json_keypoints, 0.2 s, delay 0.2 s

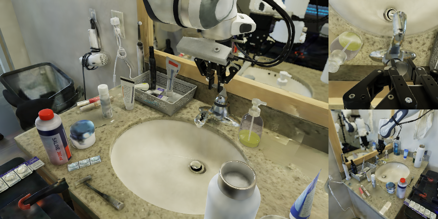R 669 -55 148, 15 -1 -99, -2 100 -1, 25. Camera 63 -366 523, 63 53 -57, 64 -76 0
{"arm": {"points": [650.3, -54.6, 267.0, 669.1, -77.6, 148.6, 668.3, -32.8, 148.2]}}

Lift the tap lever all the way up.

{"arm": {"points": [630.4, -55.4, 299.6, 651.7, -93.3, 181.4, 650.5, -16.7, 181.5]}}
